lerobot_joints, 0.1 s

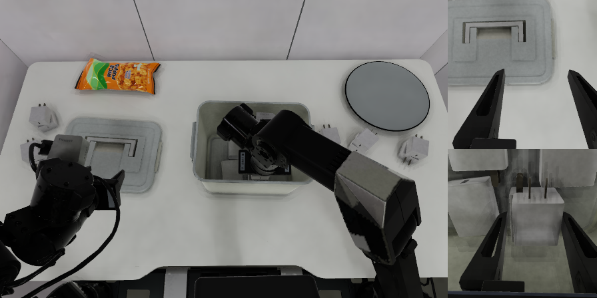R joints 47 129 -115 69 -7 48, 287 -56 54, 17 -1 -99, -3 -100 0, 50. L joints -38 71 -58 37 23 -24, 236 249 174, 71 -4 -71, -7 -100 0, 61. Camera 77 27 673, 38 0 -92, 0 -100 0
{"right_j1.pos": 47.2, "right_j2.pos": 129.1, "right_j3.pos": -114.7, "right_j4.pos": 68.9, "right_j5.pos": -7.0, "right_j6.pos": 48.3, "right_grip.pos": 52, "left_j1.pos": -37.6, "left_j2.pos": 70.6, "left_j3.pos": -58.0, "left_j4.pos": 36.8, "left_j5.pos": 22.7, "left_j6.pos": -23.9, "left_grip.pos": 64}

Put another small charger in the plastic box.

{"right_j1.pos": 48.2, "right_j2.pos": 126.0, "right_j3.pos": -117.5, "right_j4.pos": 71.5, "right_j5.pos": -9.6, "right_j6.pos": 49.0, "right_grip.pos": 52, "left_j1.pos": -37.6, "left_j2.pos": 70.6, "left_j3.pos": -58.0, "left_j4.pos": 36.8, "left_j5.pos": 22.7, "left_j6.pos": -23.9, "left_grip.pos": 64}
